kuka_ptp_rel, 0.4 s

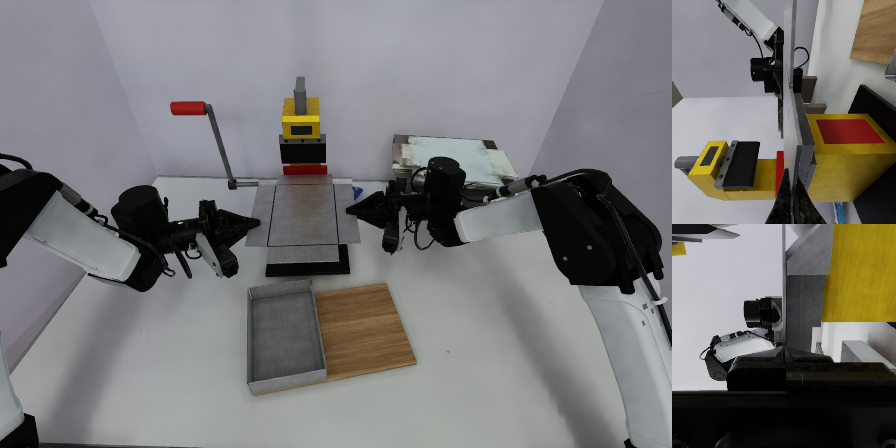R joints 24 137 90 46 -72 -91, 432 -26 167, -12 99 0, -1 0 -100, 2. L joints -13 114 46 69 60 89, 389 161 167, 29 -96 -2, -1 1 -100, 2. Camera -85 3 589, 75 0 -66, 1 -100 1

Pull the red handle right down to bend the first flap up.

R: PTP_REL {A1 -0.18, A2 -0.58, A3 0.11, A4 -1.05, A5 0.21, A6 -0.21}
R: GRIP(78.9)
L: PTP_REL {A1 0.12, A2 -1.25, A3 -0.09, A4 -2.26, A5 -0.64, A6 -0.22}
L: GRIP(78.5)
